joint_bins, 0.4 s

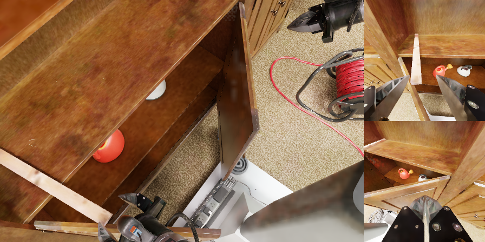R joints 79 -30 -159 -121 78 -43 1, 272 -374 69, 70 31 -65, 41 -91 0, 0. L joints 95 -10 -27 -137 -57 -17 63, 330 253 49, 84 7 -54, 7 -100 -2, 62. Camera 179 217 702, 24 -30 -92, -79 -62 0

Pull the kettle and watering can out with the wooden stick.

128 128 128 128 128 128 128 0 128 131 126 125 119 122 133 179
